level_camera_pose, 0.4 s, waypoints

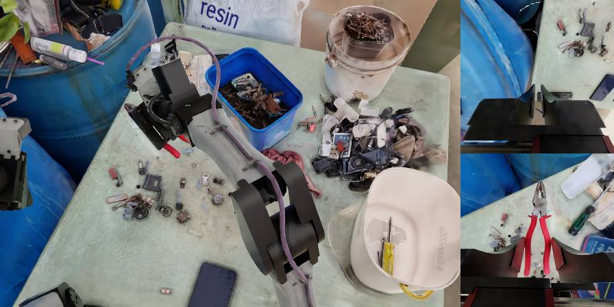R -160 700 458, -57 69 44, 63 3 78, 60. L -389 634 259, 5 91 41, 99 0 -11, 13. Camera 815, 0 87 49, 100 0 0
R460675365443569544563503578060 L403659315505591541599500489013

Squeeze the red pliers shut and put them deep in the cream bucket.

R472656355452569554576501565019
